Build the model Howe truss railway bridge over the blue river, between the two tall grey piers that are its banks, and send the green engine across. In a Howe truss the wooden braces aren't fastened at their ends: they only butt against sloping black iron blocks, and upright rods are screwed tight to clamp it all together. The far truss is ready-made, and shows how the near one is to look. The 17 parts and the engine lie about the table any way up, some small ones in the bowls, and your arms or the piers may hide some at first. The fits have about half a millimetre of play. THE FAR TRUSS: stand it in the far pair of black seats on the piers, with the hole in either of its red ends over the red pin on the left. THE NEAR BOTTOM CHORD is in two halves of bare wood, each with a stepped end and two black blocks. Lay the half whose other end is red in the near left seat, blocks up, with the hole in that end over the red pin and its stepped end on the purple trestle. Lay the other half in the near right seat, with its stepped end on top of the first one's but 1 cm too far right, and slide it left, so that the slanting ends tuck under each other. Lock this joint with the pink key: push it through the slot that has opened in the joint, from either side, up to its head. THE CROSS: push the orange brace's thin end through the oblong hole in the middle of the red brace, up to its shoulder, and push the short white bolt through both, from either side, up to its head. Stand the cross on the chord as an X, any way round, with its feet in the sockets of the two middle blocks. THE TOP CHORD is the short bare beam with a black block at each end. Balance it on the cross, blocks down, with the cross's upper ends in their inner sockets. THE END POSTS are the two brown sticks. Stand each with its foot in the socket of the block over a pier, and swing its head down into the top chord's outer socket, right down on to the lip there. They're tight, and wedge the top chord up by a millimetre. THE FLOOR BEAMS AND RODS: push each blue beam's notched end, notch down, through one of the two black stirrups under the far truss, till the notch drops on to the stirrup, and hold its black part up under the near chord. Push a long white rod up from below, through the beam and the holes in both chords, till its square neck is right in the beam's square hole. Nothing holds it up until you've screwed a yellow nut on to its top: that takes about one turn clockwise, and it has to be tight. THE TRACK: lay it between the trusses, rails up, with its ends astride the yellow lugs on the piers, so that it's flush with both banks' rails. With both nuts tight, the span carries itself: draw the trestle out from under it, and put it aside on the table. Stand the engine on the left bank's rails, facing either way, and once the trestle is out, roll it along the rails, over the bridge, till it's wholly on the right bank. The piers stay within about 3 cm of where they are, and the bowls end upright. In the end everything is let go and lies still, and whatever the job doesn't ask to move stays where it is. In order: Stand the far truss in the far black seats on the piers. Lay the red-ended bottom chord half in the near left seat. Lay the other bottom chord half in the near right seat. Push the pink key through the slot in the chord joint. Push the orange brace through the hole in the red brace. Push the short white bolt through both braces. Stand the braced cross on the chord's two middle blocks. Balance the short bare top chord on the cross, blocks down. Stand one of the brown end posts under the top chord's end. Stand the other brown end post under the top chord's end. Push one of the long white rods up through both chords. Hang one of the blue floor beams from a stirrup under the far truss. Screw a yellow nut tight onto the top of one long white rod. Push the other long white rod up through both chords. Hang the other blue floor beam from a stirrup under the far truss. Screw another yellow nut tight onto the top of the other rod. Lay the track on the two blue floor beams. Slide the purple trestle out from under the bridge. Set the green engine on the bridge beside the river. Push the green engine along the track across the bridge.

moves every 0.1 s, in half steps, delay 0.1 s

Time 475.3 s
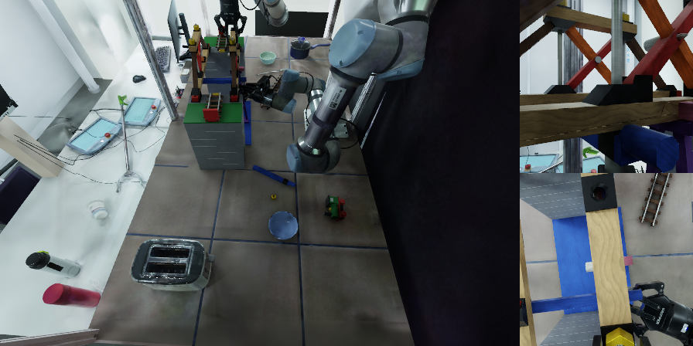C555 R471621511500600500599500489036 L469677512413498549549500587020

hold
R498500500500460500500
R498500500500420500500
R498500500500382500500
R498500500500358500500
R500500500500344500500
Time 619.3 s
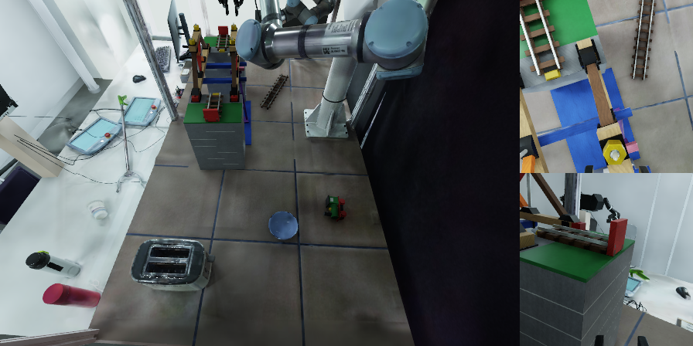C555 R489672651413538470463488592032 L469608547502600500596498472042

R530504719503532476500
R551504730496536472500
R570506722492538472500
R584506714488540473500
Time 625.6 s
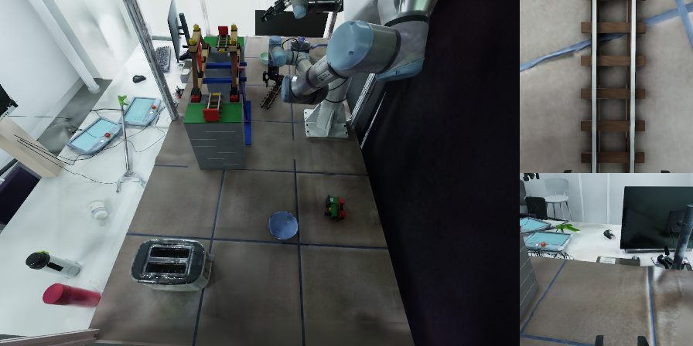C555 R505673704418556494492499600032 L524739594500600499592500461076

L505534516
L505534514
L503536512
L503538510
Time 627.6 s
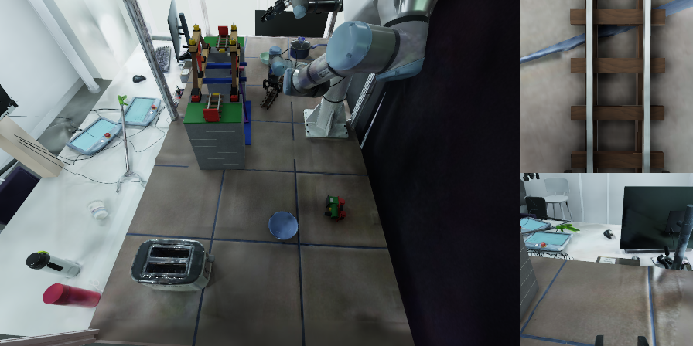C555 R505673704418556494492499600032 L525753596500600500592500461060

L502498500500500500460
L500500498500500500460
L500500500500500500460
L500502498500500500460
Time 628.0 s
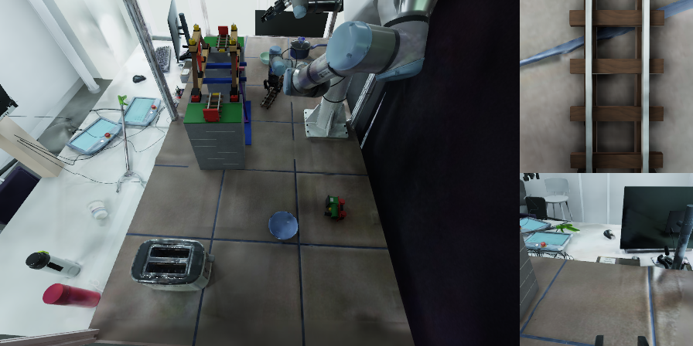C555 R505673704418556494492499600032 L525753597500600500592500460054

L498504496
L498504496
L498504496
hold
L498490498
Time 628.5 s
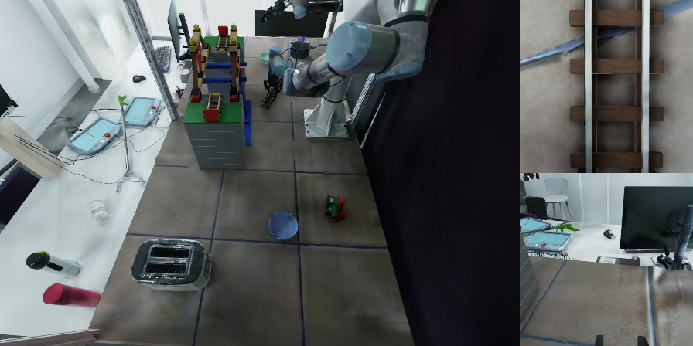C555 R505673704418556494492499600032 L525753596500600500592500460054

L500476498
L500476500
L498466502
L498460500
L498456500
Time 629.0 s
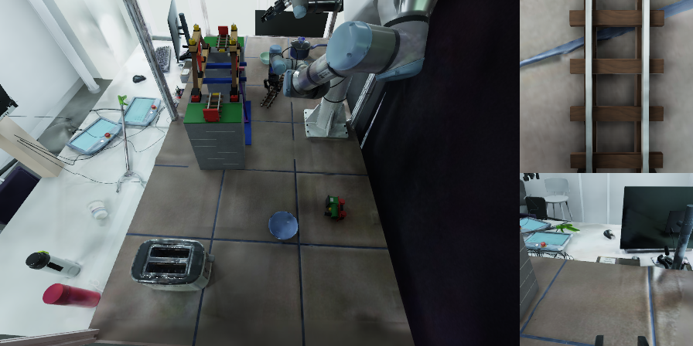C555 R505673704418556494492499600032 L526750596500600499592500460054

L498450500
L498456502
L498456502
L496454502
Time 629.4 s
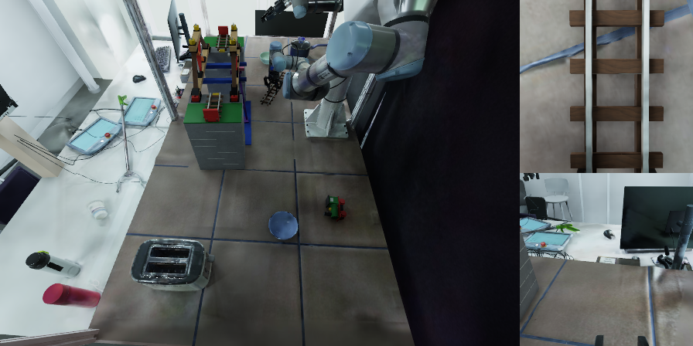C555 R505673704418556494492499600032 L526746596500600499592500460054

L496452500
L496454500
L498464500
L498476500
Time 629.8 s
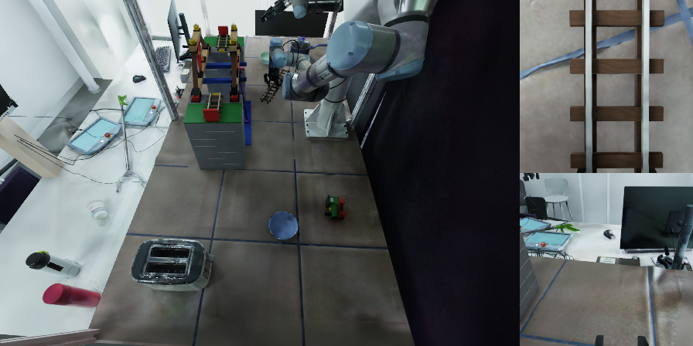C555 R505673704418556494492499600032 L525741596500600499592500460054

L498484502
L498490502
L498494502
L498494502
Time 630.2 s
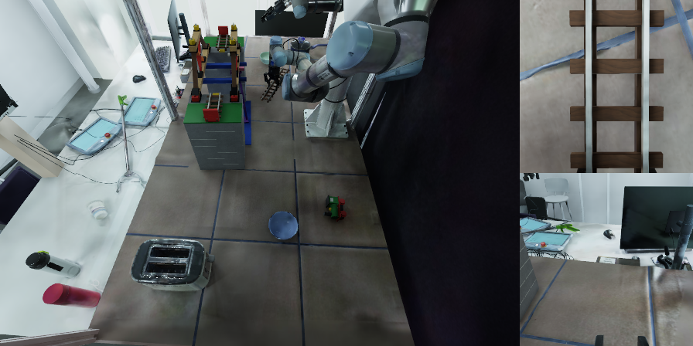C555 R505673704418556494492499600032 L525739596500600499592500460054

L498496502
L498496502
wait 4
L492482502
L472434508502496498490
L442362509504494494490
L414276509507490490490
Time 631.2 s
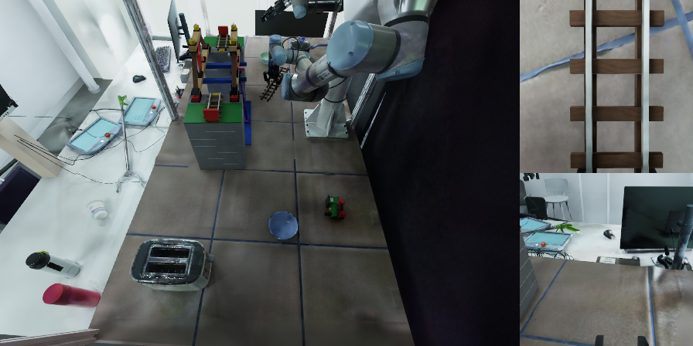C555 R505673704418556494492499600032 L524736596500600500592500461054

L424302506505492490490
L414238497509490485490
L438298493505492490490
L433232482509490487490
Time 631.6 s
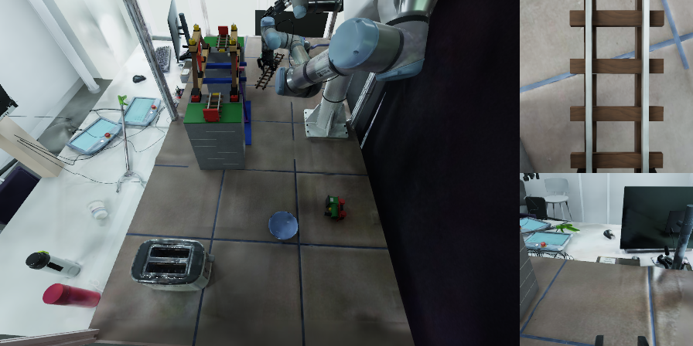C555 R505673704418556494492499600032 L514710597504600502593497464054

L451290483507492490490
L452222467511490487490
L466284472509492489490
L473224453513490487490
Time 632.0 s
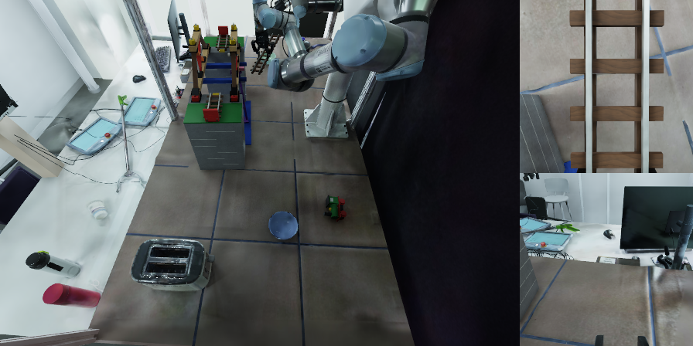C555 R505673704418556494492499600032 L506677595510599507594493468054

L484288461512492491490
L495238444513490489490
L500300456512492491490
L513266441513492489490
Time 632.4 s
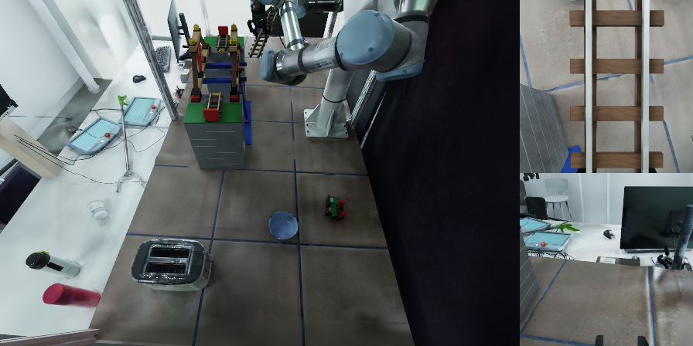C555 R505673704418556494492499600032 L504652590513598512595491471054

L526258434515492489490
L525308445512494491490
L529322446512494493490
L528366456510496495490
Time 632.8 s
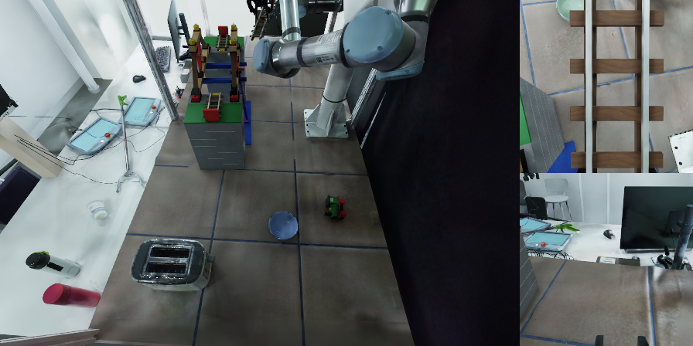C555 R505673704418556494492499600032 L506625584517597518596488473054

L520408469508496498490
L513442479
L507470490
L504486494
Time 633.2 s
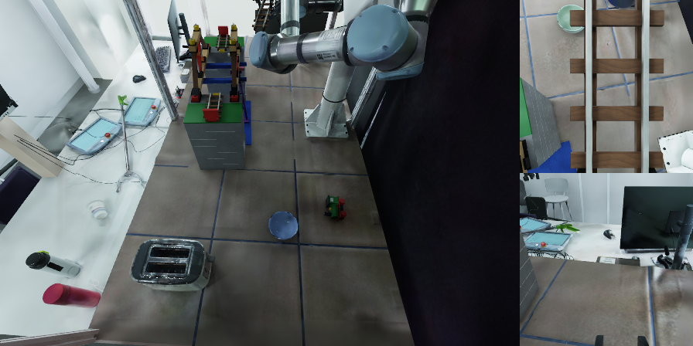C555 R505673704418556494492499600032 L509612580518596521596488474054

L502494498
hold
hold
hold
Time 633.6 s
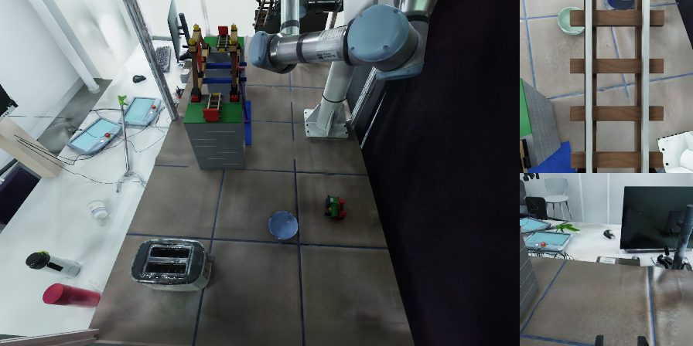C555 R505673704418556494492499600032 L509611579518596522596488475054

L473496473496498502490
L405482405485490511490
L325456307473478520490
L338460319475480517490
L299432239465470522490
L350444294473476516490
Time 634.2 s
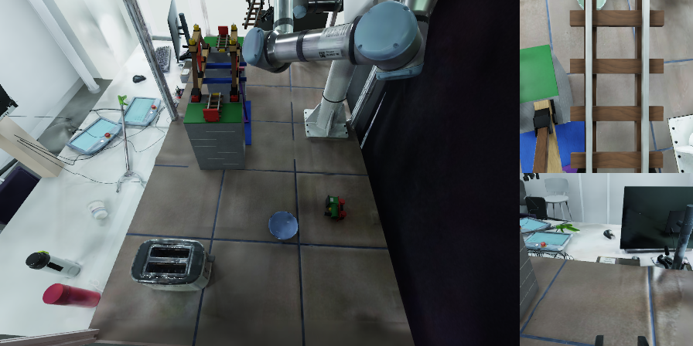C555 R505673704418556494492499600032 L494607563511598515598492481054

L339418232467470516490
L383434294477476511490
L387420264475474511490
L412426292478476509490
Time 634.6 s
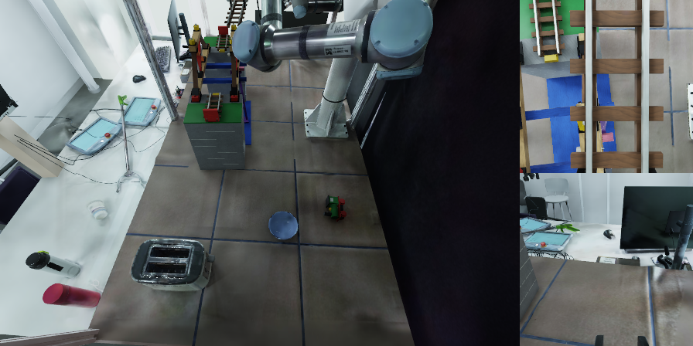C555 R505673704418556494492499600032 L474597532502600503600498494054

L437444343484482505490
L462464396488488503490
L479482441494494500490
L488494469
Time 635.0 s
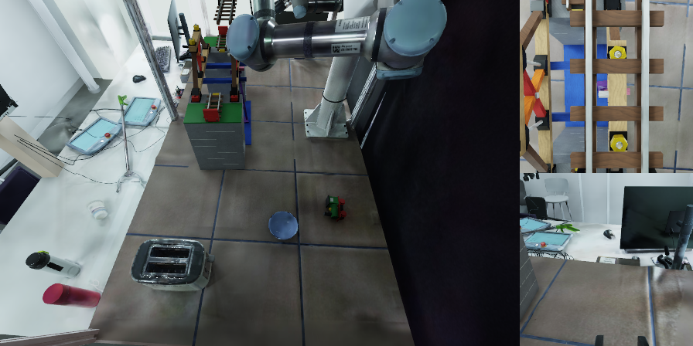C555 R505673704418556494492499600032 L467590515500600497600500501054

L493500484
L495502490
L498504494
L498502498
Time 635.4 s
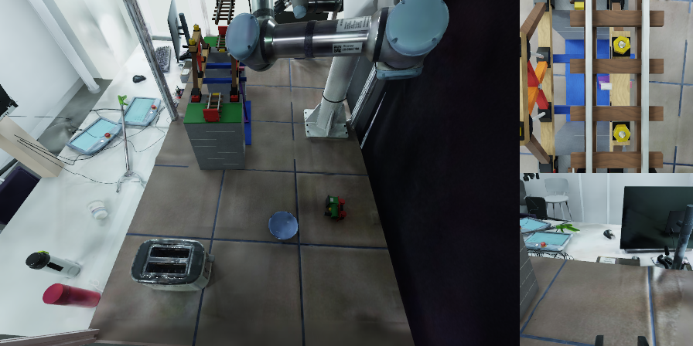C555 R505673704418556494492499600032 L466589513500600496600500502054

hold
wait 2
L486524505
L452586507
L416666511
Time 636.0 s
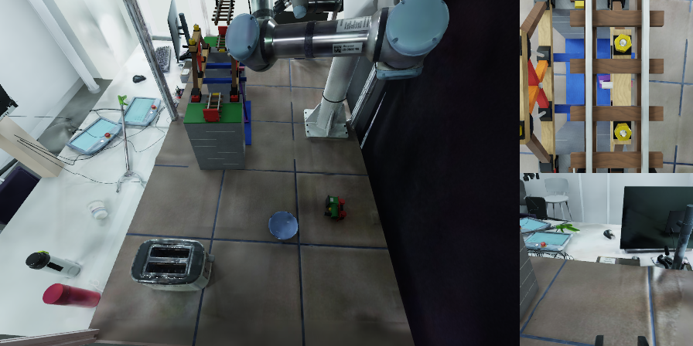C555 R505673704418556494492499600032 L465591512500600496600500502054

L392742512
L410710509
L418726506
L440690503
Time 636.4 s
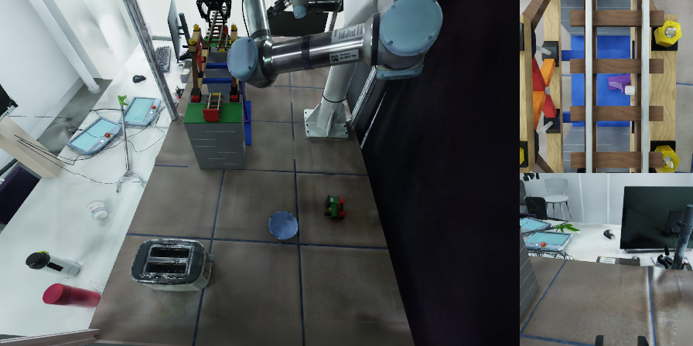C555 R505673704418556494492499600032 L453616513500600496600500502054

L460640502
L476592501
L490552503
L496528502
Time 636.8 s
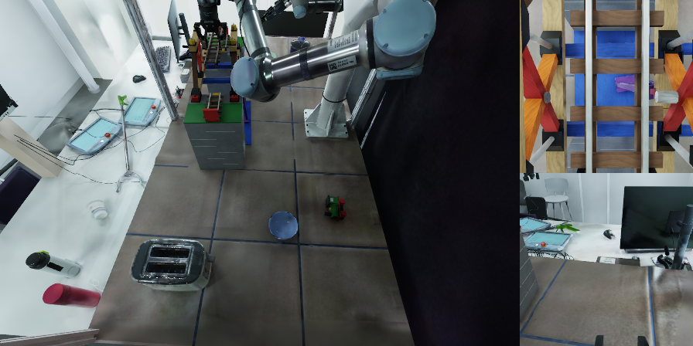C555 R505673704418556494492499600032 L448632513500600496600500502054

L500512502
hold
L504494502
L504490502
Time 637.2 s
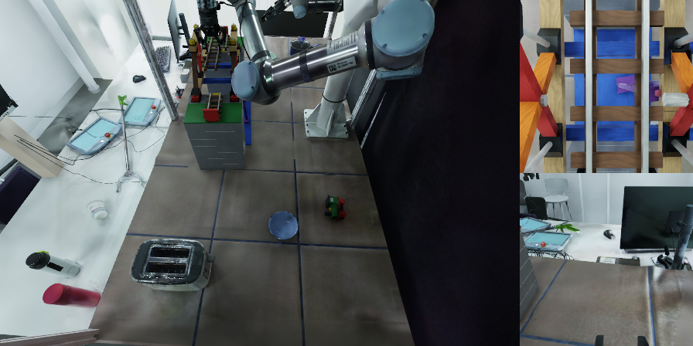C555 R505673704418556494492499600032 L448634513500600496600500502054

L502490500
L502490502
L502490502
L500492502
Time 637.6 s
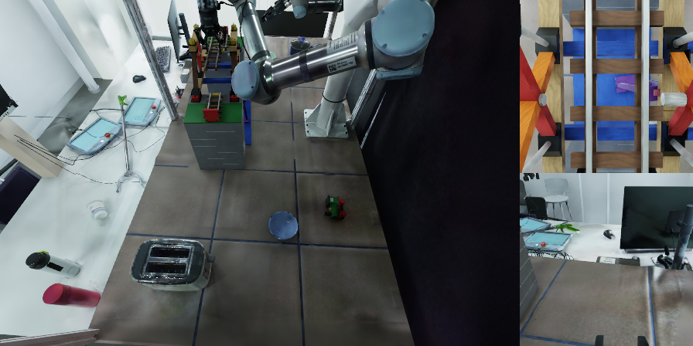C555 R505673704418556494492499600032 L448634513500600496600500502054

L498494500
hold
hold
hold
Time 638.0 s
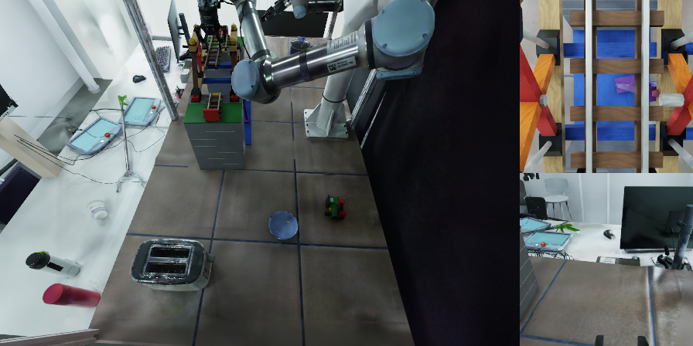C555 R505673704418556494492499600032 L448633514500600496600500502054

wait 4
L500504498
L502504498
L500516498
L500528500
L500538500
L502544502
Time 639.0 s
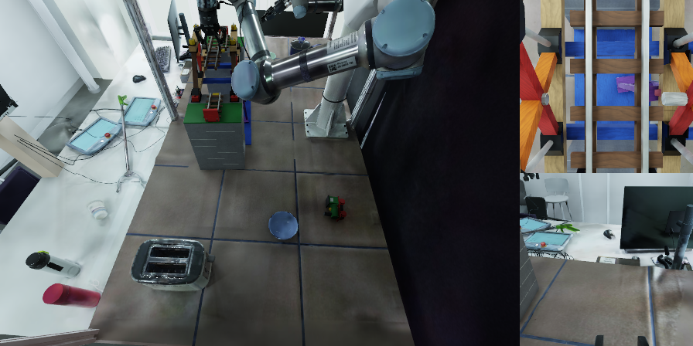C555 R505673704418556494492499600032 L448635513500600496600500502054

L502548502
L502548502
L502550504
L502550504
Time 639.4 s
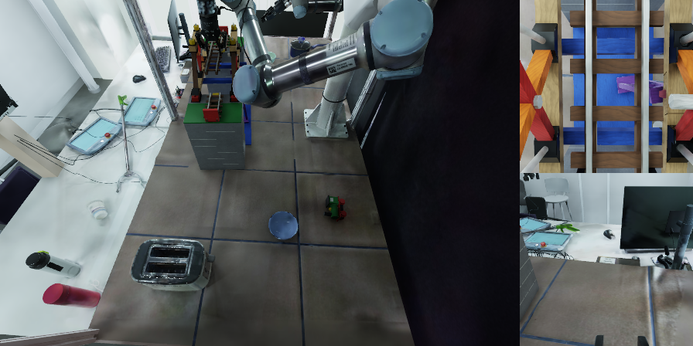C555 R505673704418556494492499600032 L448640513500600496600500502054

L502550504
L502552502
L502546502
L502546502
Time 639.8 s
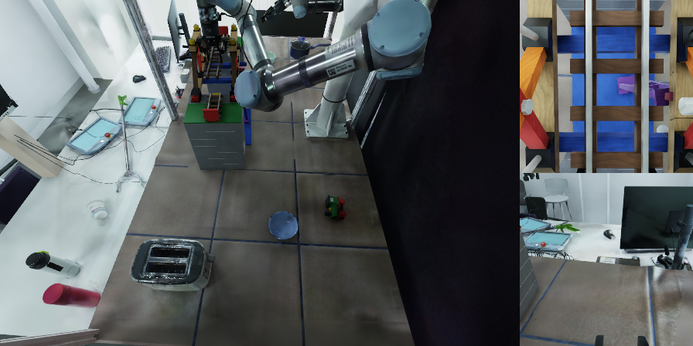C555 R505673704418556494492499600032 L448646513500600496600500502054

L502546502
L502546502
L502546502
L502544502
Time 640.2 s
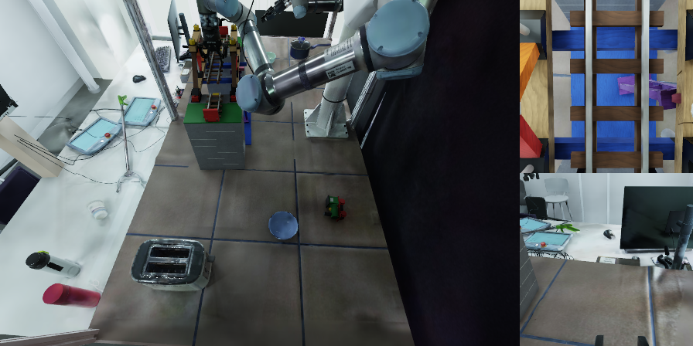C555 R505673704418556494492499600032 L448652513500600496600500502054

L502534504
L504530504
L504528504
L502528502
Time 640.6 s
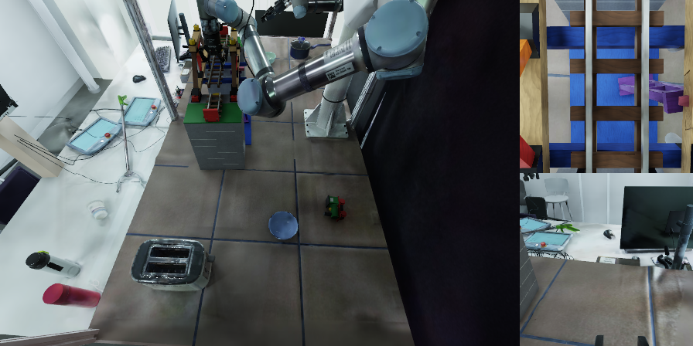C555 R505673704418556494492499600032 L448655513500600496600500502054

L502524502
L502520504
L502518506
L502518508
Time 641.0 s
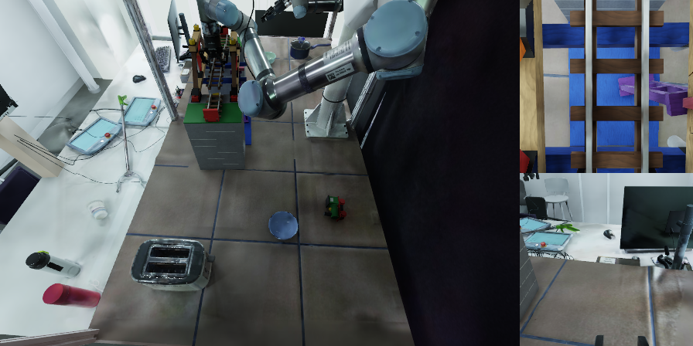C555 R505673704418556494492499600032 L448658513500600496600500502054

L503518510502500500490
L502518508
L502518506504500500490
L502518504
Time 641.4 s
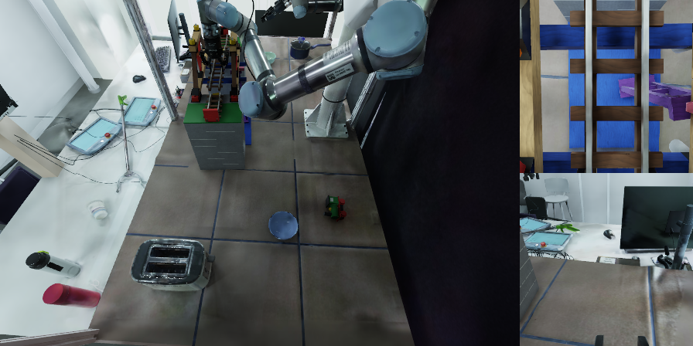C555 R505673704418556494492499600032 L448660514500600497600500502054

L504514504
L504512504504502500490
L504510504
L504510502
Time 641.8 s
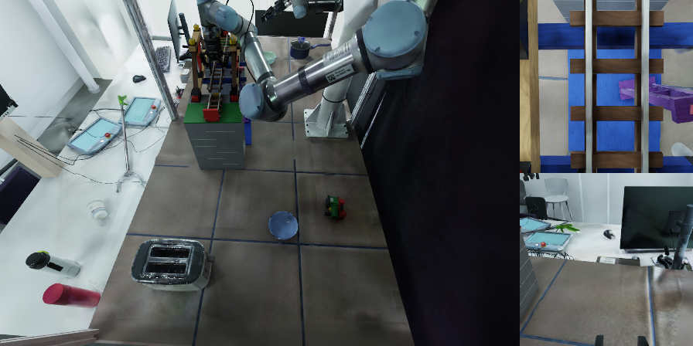C555 R505673704418556494492499600032 L448661514500600498600500502054

L504510502504500500490
L504510502
L504510502
L504510502
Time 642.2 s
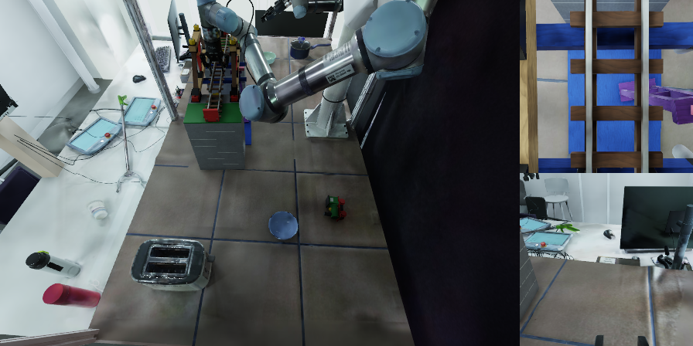C555 R505673704418556494492499600032 L448662514500600500600500502054

L502510502
L502510500
L502510500
L502510500
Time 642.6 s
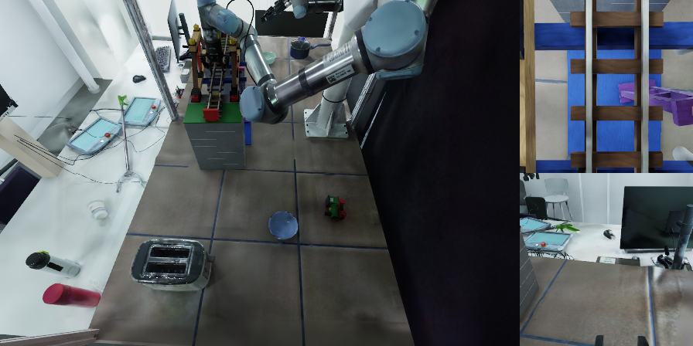C555 R505673704418556494492499600032 L448663514500600500600500502054

L502510500
L502510500
L502512500
L502510500
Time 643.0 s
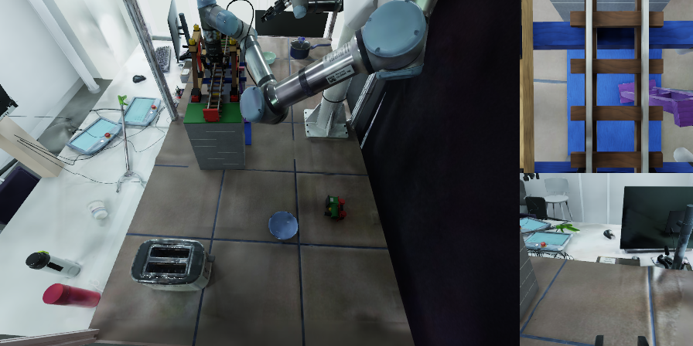C555 R505673704418556494492499600032 L448664514500600500600500502054

L502510500
L502508500
L502506500
L502504500
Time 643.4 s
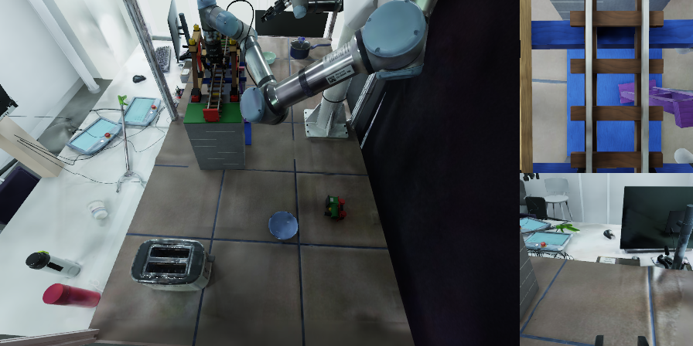C555 R505673704418556494492499600032 L448665514500600500600500502054

L502504500
L502504500
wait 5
L500502500500500500514
L500502500500500500508
L500502500500500500508
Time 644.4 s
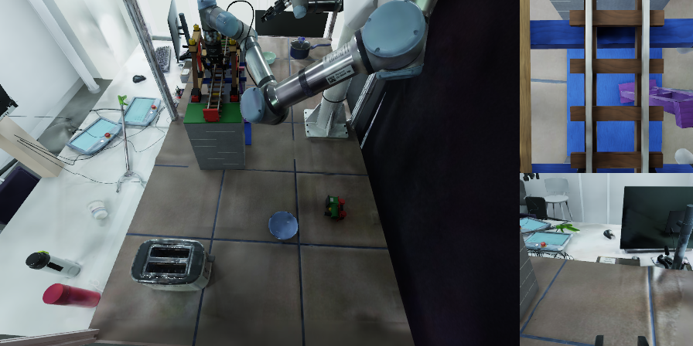C555 R505673704418556494492499600032 L448665514500600500600500502054

L500502500500500500508
L500500500500500500505
hold
hold
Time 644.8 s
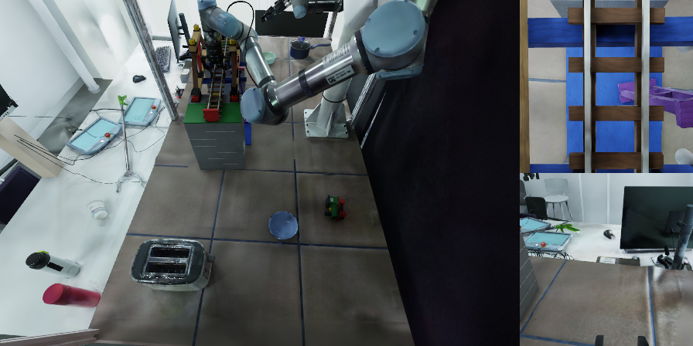C555 R505673704418556494492499600032 L448666514500600500600500502062

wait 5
L500486502
L500474500
L500472500
L500464500
L502460500
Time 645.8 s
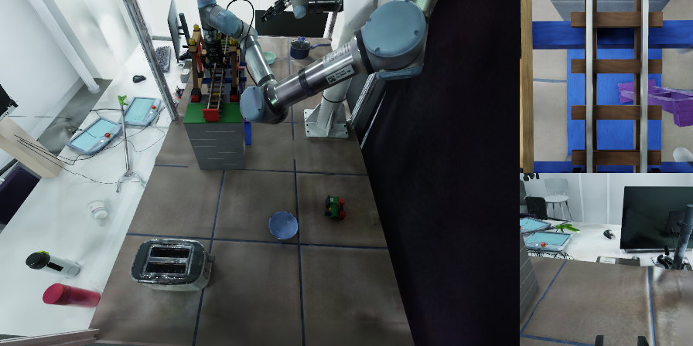C555 R505673704418556494492499600032 L448663514500600500600500502062

L502462500
L502460500
L502458500
L500462500
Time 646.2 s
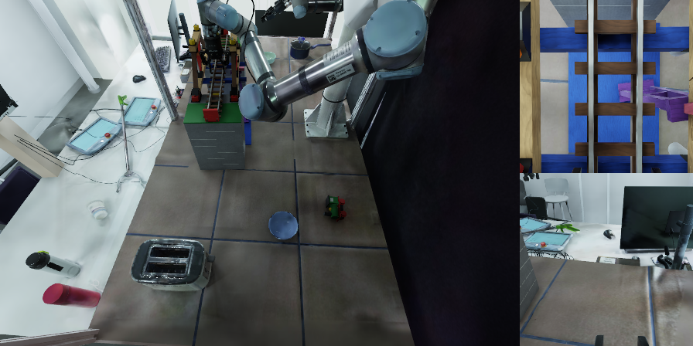C555 R505673704418556494492499600032 L448658514500600500600500502062

L500458500
L500456500
L500454500
L502452500
